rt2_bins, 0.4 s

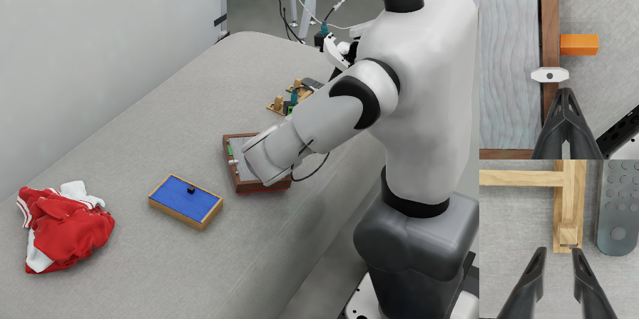R 227 -303 53, 44 0 -90, -2 -100 -1, 16. L 194 -25 28, 35 -28 -89, -73 -68 -8, 0. Camera -232 934 895, 38 -67 -64, -87 -50 1

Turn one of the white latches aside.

0 135 161 150 131 143 127 161 134 120 129 128 128 128 255
